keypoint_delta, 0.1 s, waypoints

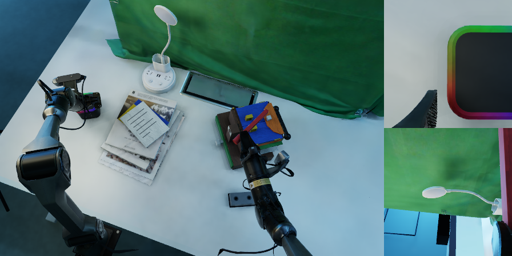R 153 788 336, -22 2 98, 11 99 0, 16. L -391 927 522, -7 91 42, 98 0 18, 99. Camera 1020, 0 91 42, 100 0 0

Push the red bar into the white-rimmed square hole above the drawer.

R494506493497505498489473499 L500500501504500499495500497
